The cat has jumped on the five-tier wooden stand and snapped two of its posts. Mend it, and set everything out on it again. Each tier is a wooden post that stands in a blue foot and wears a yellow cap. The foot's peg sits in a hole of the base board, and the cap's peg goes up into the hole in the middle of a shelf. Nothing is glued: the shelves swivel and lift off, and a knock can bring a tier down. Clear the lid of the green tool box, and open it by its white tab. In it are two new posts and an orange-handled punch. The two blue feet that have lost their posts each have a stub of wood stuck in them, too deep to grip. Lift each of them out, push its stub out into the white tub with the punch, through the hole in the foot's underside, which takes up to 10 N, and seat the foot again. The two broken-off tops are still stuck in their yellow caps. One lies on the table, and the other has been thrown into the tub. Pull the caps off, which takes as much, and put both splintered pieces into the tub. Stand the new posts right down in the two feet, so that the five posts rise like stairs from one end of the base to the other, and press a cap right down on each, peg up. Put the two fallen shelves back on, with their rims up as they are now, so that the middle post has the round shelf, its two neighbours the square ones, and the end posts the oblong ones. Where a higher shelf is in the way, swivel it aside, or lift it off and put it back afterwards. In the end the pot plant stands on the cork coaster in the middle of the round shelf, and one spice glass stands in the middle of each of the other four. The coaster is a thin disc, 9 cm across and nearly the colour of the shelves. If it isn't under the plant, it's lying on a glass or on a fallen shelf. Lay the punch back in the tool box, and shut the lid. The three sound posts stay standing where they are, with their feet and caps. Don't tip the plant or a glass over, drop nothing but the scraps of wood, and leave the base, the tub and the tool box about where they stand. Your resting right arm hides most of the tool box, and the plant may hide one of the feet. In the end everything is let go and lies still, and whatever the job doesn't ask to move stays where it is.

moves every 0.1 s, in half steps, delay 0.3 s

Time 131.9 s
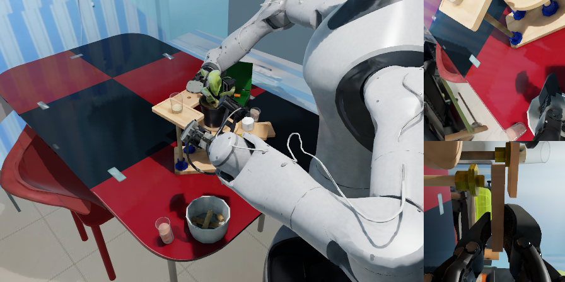C539 R485660506465499406499400501012e564606561 L496647429469547583579561495102e559599313

R499502485
R497500471
R499498461
R499498461
R497502465
R499502468e503512499
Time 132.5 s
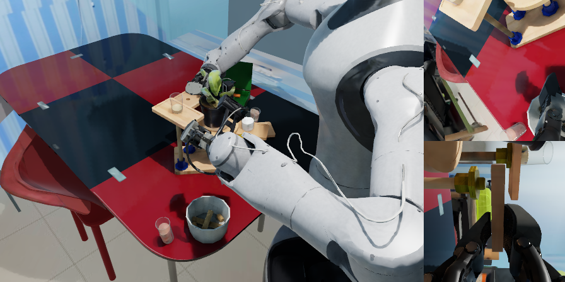C539 R484661503464500407499400501012e564606561 L496647429469547583579561495102e559599313

R501508479e506516500
R501510492
R502510501
hold
